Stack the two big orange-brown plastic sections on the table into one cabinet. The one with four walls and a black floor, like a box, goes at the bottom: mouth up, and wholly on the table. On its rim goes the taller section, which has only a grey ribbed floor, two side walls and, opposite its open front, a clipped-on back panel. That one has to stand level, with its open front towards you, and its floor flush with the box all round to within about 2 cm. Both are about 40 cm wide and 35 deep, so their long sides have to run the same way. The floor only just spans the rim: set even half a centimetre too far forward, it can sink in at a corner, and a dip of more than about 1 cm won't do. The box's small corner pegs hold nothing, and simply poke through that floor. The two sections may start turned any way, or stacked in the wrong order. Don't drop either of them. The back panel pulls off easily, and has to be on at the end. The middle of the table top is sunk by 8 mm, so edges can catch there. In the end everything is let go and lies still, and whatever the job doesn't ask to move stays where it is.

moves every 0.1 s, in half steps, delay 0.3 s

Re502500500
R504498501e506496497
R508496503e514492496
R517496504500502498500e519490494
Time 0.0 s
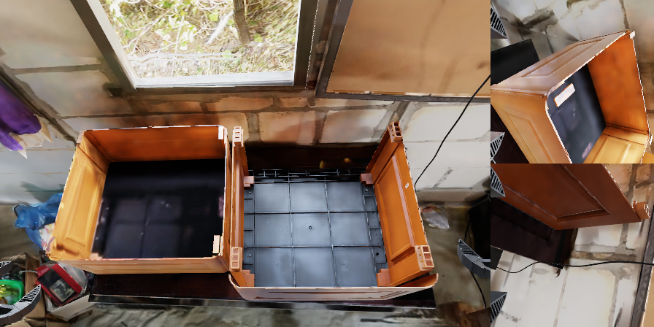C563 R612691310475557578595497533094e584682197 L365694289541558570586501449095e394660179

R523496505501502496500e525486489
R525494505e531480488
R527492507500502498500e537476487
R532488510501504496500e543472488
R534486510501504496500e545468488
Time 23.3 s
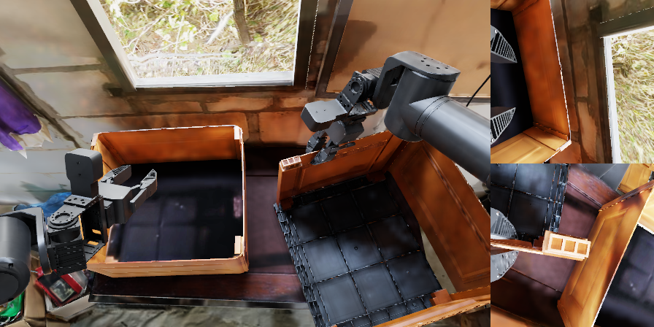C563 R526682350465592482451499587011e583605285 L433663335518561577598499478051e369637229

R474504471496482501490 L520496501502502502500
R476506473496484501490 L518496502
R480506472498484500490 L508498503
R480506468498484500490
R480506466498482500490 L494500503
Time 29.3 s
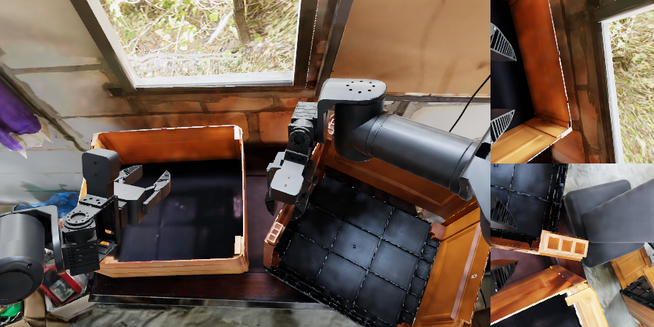C563 R508683316487591462405499532035e576604288 L439662335519562576597500475055e367629232

L494500503
L494500503
L494500503
L494500503
L496502502
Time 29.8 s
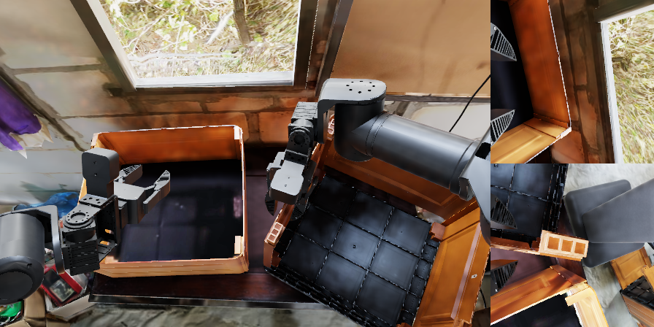C563 R508683316487591462405499532035e576604288 L439662335519561577597500475055e367628232

L496502502
L494500503
L495498505
L495500505
R502488500 L494500503
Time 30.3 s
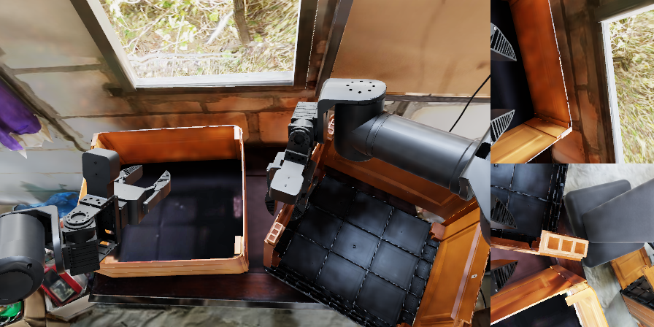C563 R508683316487591462405499532035e576604288 L439662335519562576597500475055e367629232

R502476500500504500500 L494498503
R500468502500506500500 L494500503
R500466500500506500500 L494500503
R498466500 L494500503
R500464502502504502500 L495500505
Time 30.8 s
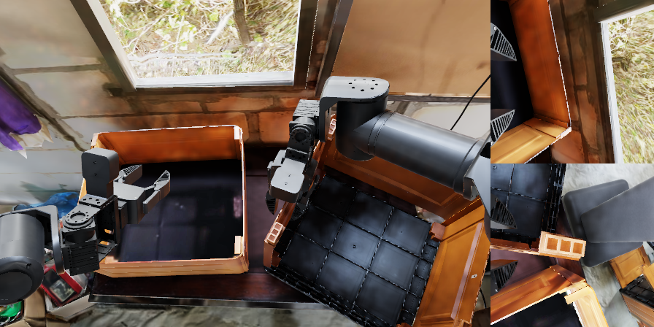C563 R508680316486591462406500534035e577603287 L439662335519561577597500475055e367629232

R498466502502506502500 L496502502
R502468502502508502506 L494500503
R504468499500508502506 L495500505
R506466501500510502500 L495500505
R508468501502510500500 L494500503
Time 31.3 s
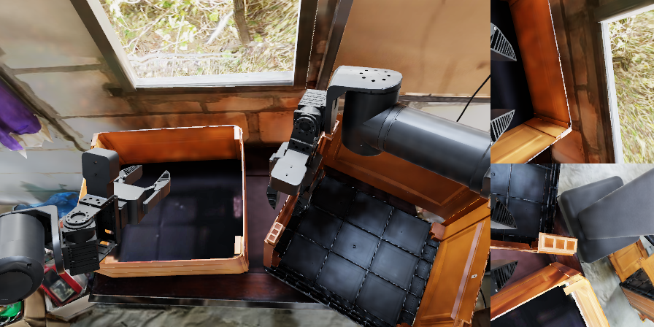C563 R509673317484591463408500539035e579598285 L439662335519561576597500475055e367628232

R508468501502510500500 L495498505
R504474499500506502500 L495500505
R514486502500512502500 L494500503
R523492503500520500500 L494500503
R529494502500524500500 L494500503
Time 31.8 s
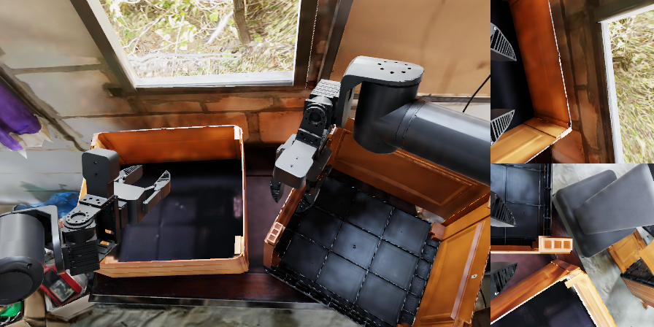C563 R511666317480591464412500547040e584593282 L439662335519561576597500475055e367628232

R520494499500516502500 L495500505
R522496499500516502500 L495500505
R524496501500520502500 L495498505
R529494502500522500500 L495498505
R522494501500518500500 L494500503
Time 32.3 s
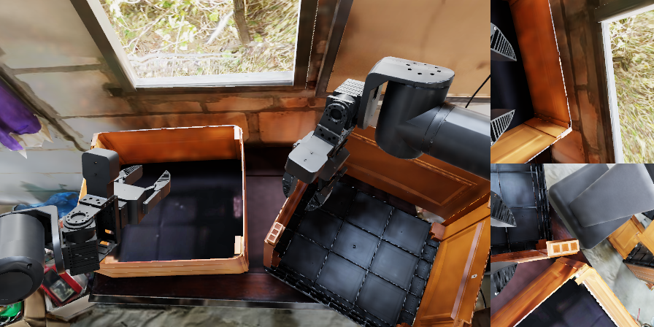C563 R516664317473591468422499562040e592591277 L439662335519562576597500475055e367628232

R522494501500518502505 L494500503
R525496503500520502505 L494500503
R529496502500522502500 L494500503
R522496501500516500500 L494500503
R522494501500516500500 L494500503
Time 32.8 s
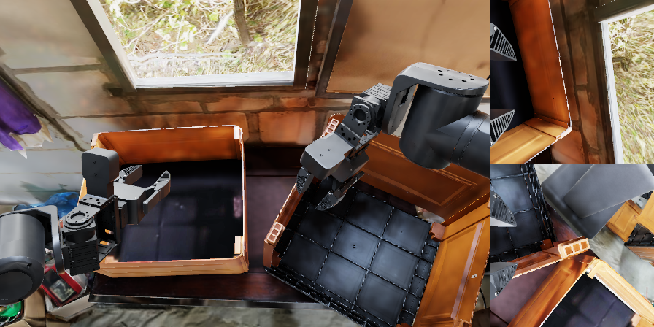C563 R522664318467590472433499575042e598589272 L439662335519561576597500475055e367628231

R524494501502520502500 L495500505
R529494502502522502500 L497500504
R522496501500518502500 L495500505
R520496501500518502500 L494500503
R524496501500520500500 L494500503
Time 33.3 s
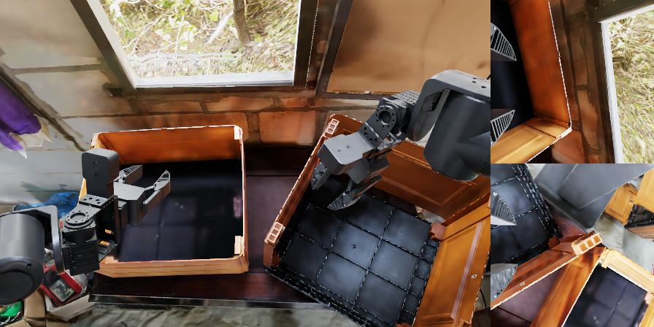C563 R530663319462590480450498586044e605589266 L439662335519561576597500475055e367628231

R529494502500522500500 L494500503
R523494503500518502500 L494500503
R522494501500518502506 L494500503
R524496501500520502506 L494500503
R527494503500522502505 L494500503
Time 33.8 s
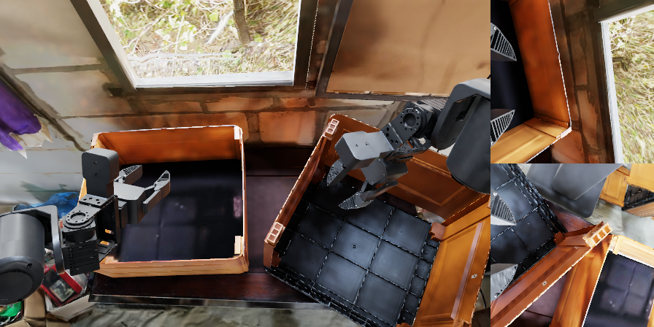C563 R535662320458590485465499593044e610589260 L439662335519561576597500475055e367628232

R523496503500518500500 L494500503
R523494503502516500500 L495500505
R525494503502520502500 L497500504
R527494503500522502500 L495500505
R520496501500518502500 L494500503
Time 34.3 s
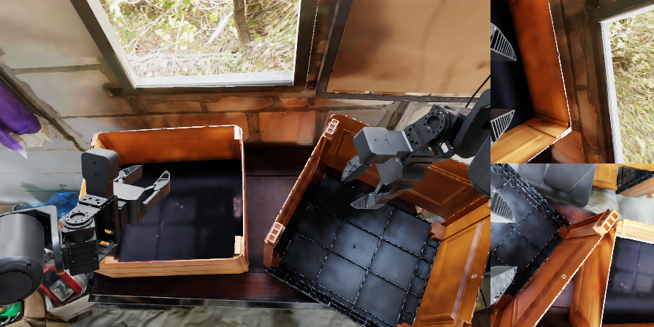C563 R542662321456589493482499598049e615589254 L439662335519561576597500475055e367629231

R522496501500518502500 L494500503
R526496501500520502500e513498474 L494500503
R528494500500522500500e513498474 L494500503
R522494501500518500500 L494500503
R518494500502518502505 L494500503
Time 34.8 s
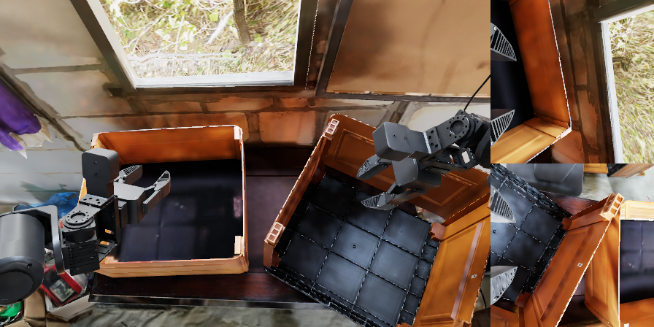C563 R548661321454589501500499600049e619591248 L439662335519561576597500475055e367628232

R522494501502520502505 L495500505
R526496499500522502500 L497500504
R520496499500516502500 L495500505
R520496497502516502500 L494500503
R524496497504520501500 L494500503
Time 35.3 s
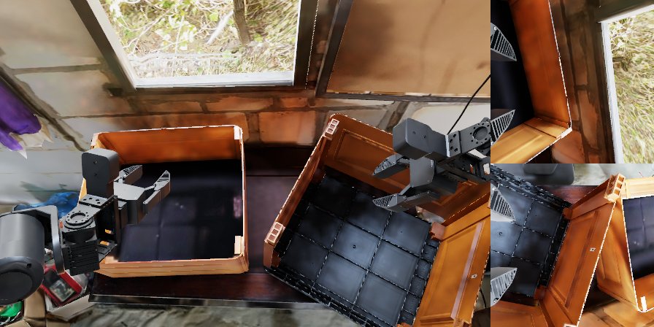C563 R556661321454588510521500598053e622593242 L439662335519561576597500475055e367628231

R526496497504522501500 L494500503
R518496498504516501500 L494500503
R514496498504514501500 L506498503
R514496496504514503500 L519498506500500500500
R516494496504512503500 L525498505
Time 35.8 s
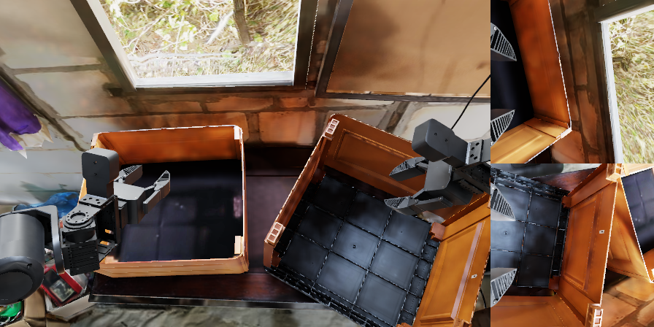C563 R562661321456588519537499593053e625597236 L439662335519561576597500475055e368629232

R516494498504512501500 L527496507500502500500
R516494498504514501500 L529494506
R510494499502512502500 L519494508
R510494499502510502500 L521496505502502500500
R512494500504510501500 L523498505
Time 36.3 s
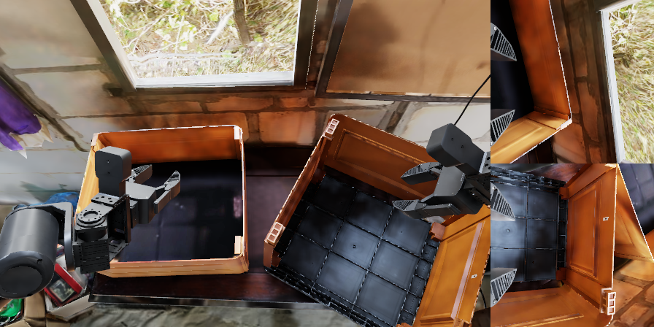C563 R566661320457586526547498588053e628601232 L445662335521562576597500474055e369632237

R512496498504512501500 L525498507
R512494496504512501500 L527498507500502500500
R512494498504510501500 L527498507
R512494498504510501500 L525496507
R510494499502510502500 L521498503
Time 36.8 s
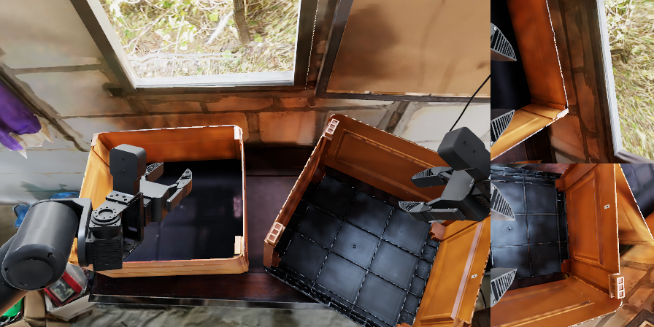C563 R570661319459585532558497582053e629604228 L452662335522562575596500472055e374639244

R510494499502510502500 L521498505500502500500
R512494500504510501500 L523500505
R514494498504512501500 L527498505
R514494498504512501500 L529498504500502500500
R514494498504512501500 L529498506
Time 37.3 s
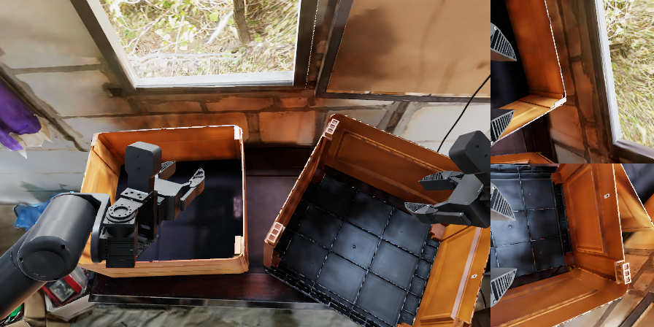C563 R573661318461585537565497576053e630608225 L459661336523562575596500470055e378644250

R512496498504512501500 L525498507
R510494499502508500500 L521500503500502500500
R510494499502508500500 L521500503
R514494500504512501500 L523500507
R516494500504512501500 L529500506500502502500e515498524
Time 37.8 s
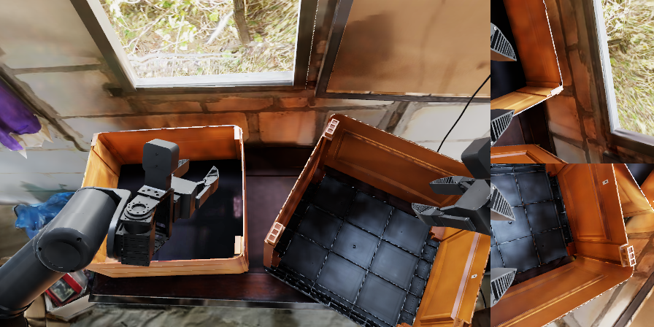C563 R576661317464584541573497569053e630612222 L466661336525562574595499468055e383647256

R514494498504512501500 L529498504e511492523
R514494498504512501500 L527496505
R514496498504512501500 L527498507502500500500
R510494501504508501500 L521500505
R510494499502508502500 L519500506500500500500
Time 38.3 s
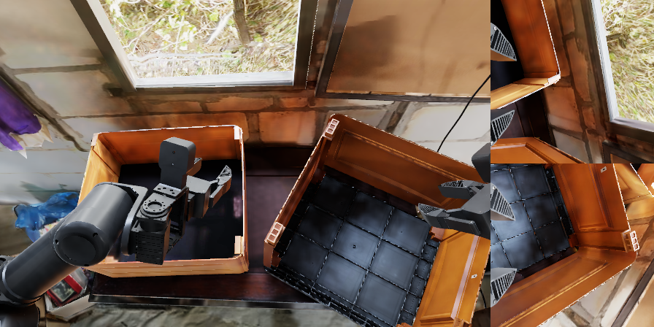C563 R580661316468583546579497561053e631615220 L472660337526562574594500467055e386648261

R514494498502512502500 L523500507e510490519
R516494500504514501500 L527500507500502500500e511486521
R516494500504512501500 L527500507
R516496498504512501500 L527498507500502500500
R516496500504512501500 L529498506
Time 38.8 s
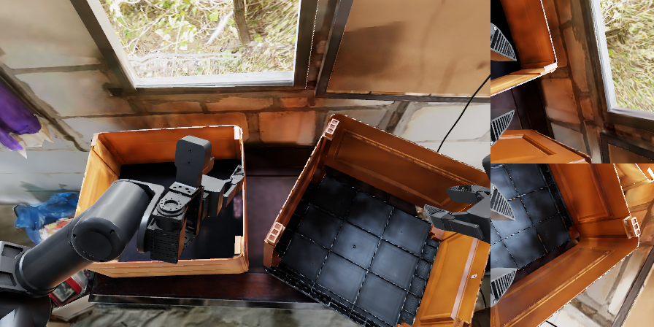C563 R583661315472581551585497552053e631619217 L479660337528562574594500465055e391648266

R512496500502510502500e501500490 L521500505
R514496498502510500500e500498488 L523502503500502500500e506486515
R516496498502512500500 L523502507e506482517
R516498498502512502500 L523502509
R518498498502512502500 L527502507502500502500
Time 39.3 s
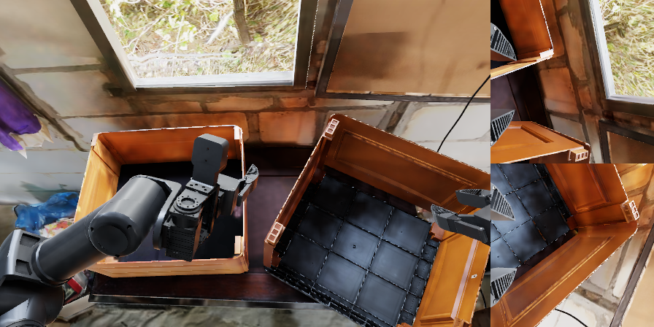C563 R586661314476580554589497545053e630622215 L486660337529562573593499463055e395648270

R516498498504514501500 L527502505
R516496498504514501500 L527502507500502500500e514488518
R510496499502510502500 L521502505e508482515
R510496499502510502500 L519502508
R512498498502512502500 L523504507
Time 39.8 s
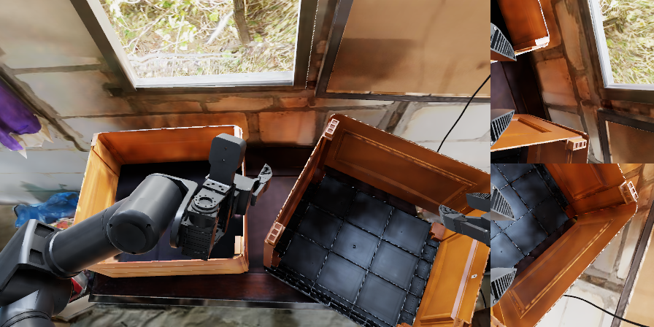C563 R590661313481579558594497534053e630624212 L493661338531562573592499462055e399647274

R514498498502512502500e498500482 L527504505502500502500
R514498498504512501500e499498480 L527504507
R512498496504512501500 L527506507500502500500e516488516
R510500497502512502500 L527506507e514482516
R508498499502510500500 L517504508
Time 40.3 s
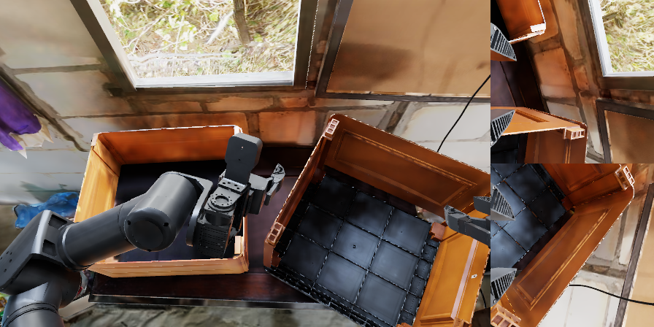C563 R594661312486578561597498524053e630626208 L500662338531561572592500460055e403646278

R510498497502510500500 L521504505
R511498495504512499500 L523506505
R511498495504512501500 L527506505500502502500
R509500493504512501500 L527508507e518488514
R511498495506512499500 L527506507e516486514
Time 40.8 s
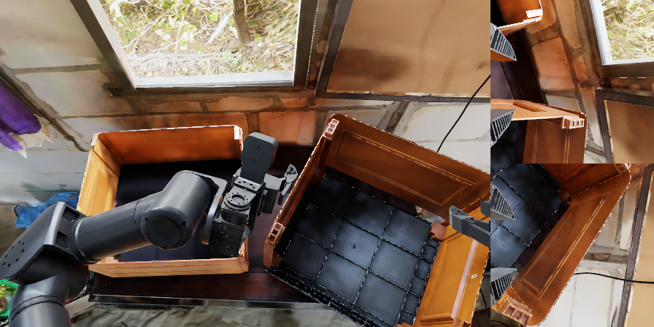C563 R596662311492577563599499515053e629627205 L506663339533562572591499459055e407644281

R511500493504512499500 L527506507
R509498495504508499500 L521506505502500500500
R509500493506512499500 L521506505
R513500490508516499500 L525508505500502500500
R510504487506516499500 L527510505e518490512
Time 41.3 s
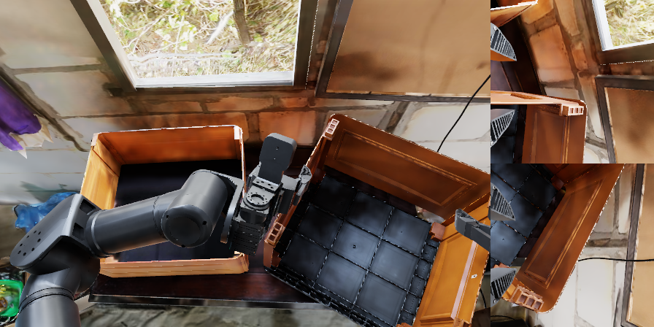C563 R599662309498576565600499504053e627631200 L514665339534562571591500458055e413643284

R510504487506516499500 L523506507e516486512
R507504489506512499500 L521504505
R508504487506514499500 L511502505
R510504487506518499500 L501500506
R506506485506516499500 L499498506
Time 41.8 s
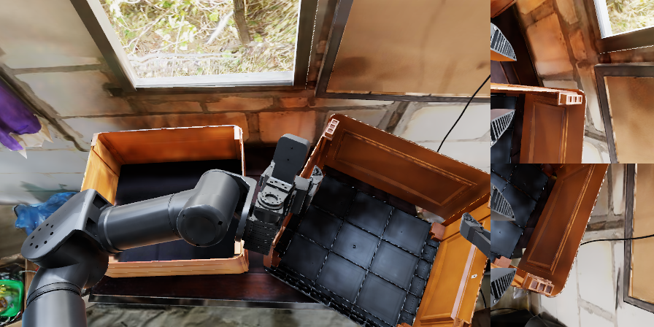C563 R602663306508572569600498491053e624635194 L520666339535562571590499456055e416642286

R506506487506514499500 L499500504
R507504489506512499500 Le495484505
R505502489506512499500 Le493482505
R505502491504512498500
R505504491504510498500
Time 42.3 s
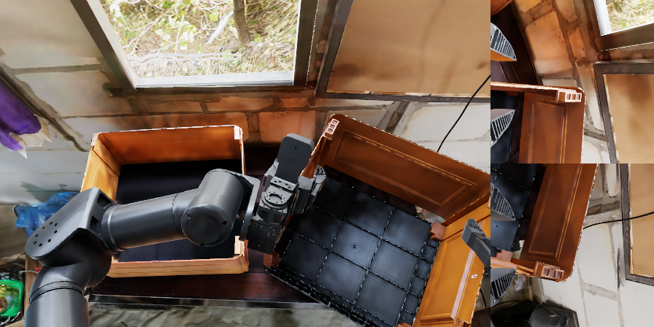C563 R604664303517569571598498478053e621639189 L520667340535562571590499456055e417642286

R505504491504508499500
R505502491504510499500
R505502493504510499500
R503502492504508499500 Le494484503
R503502494504508499500 Le493480505
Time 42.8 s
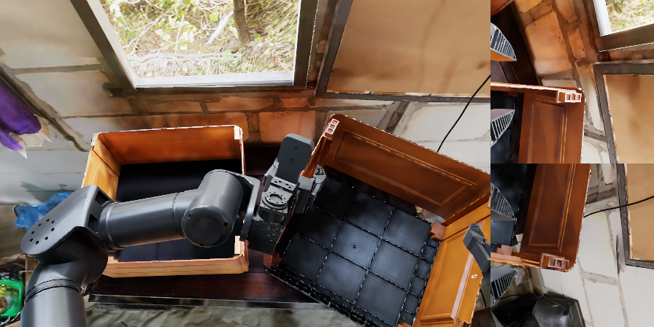C563 R606665301524566571595498469053e618643185 L520667340534562571590500457055e417640287

R503502494504508499500
R505502491504510499500
R505500491504510499500
R503502494504510499500
R503502494504508498500
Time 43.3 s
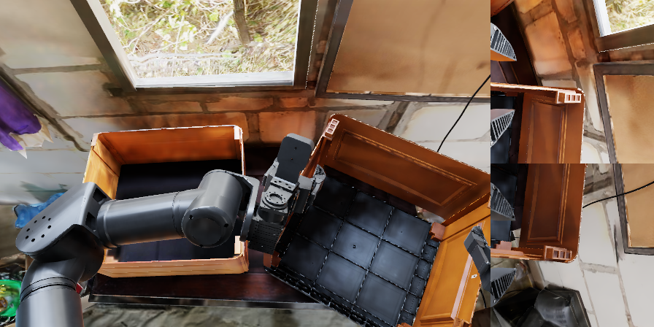C563 R607666299531563571592499461053e615646182 L520667340534562571590500457055e416637287

Le496488502
Le496488502
hold
hold
hold
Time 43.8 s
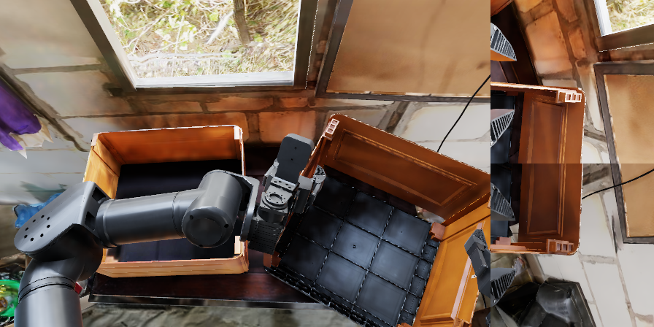C563 R607667297535562570590499457053e613648180 L520667340534562571590500457055e416636288

hold
R502510498500502500493 L500512502500502500491
R499522496500502500493 L502522504500504500491
R495528495500502502494 L501530504500502502493
R495528495 L500530502
R498518496 L502520500498502500500
R498516496500500500489 L502518502498502500490
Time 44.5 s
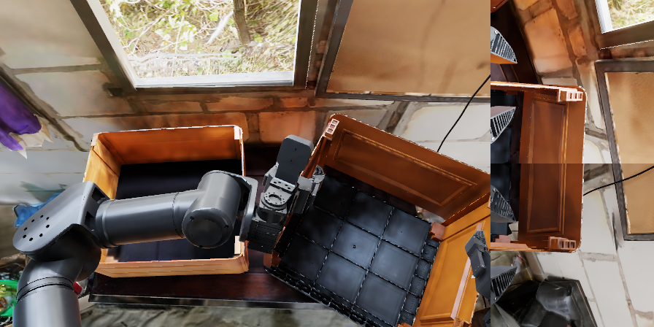C563 R608669297536561570589499455049e612649179 L521669340536561571589500455048e415636287

R498518496500502500489 L501520504500502500490
R496522497498502502491 L500524502500502500492
R498518498 L500522502
R500516498e485516496 L500518502
R499514496e483518496 L500516502
